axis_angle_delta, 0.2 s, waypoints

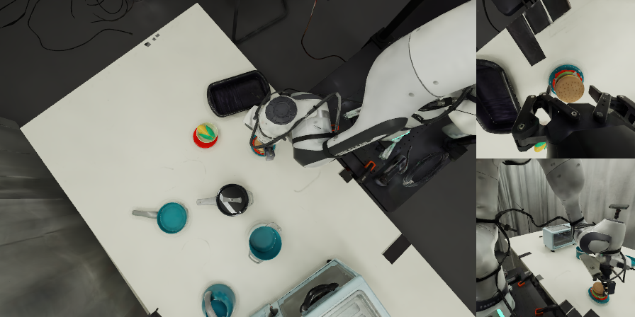R 422 -230 51, -1 0 -100, 50 87 0, 88. Camera 608 -155 869, -9 -11 -99, -78 62 0

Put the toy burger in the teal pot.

rotation: 0.74 -0.66 0.10 0.1; gripper: 4.8
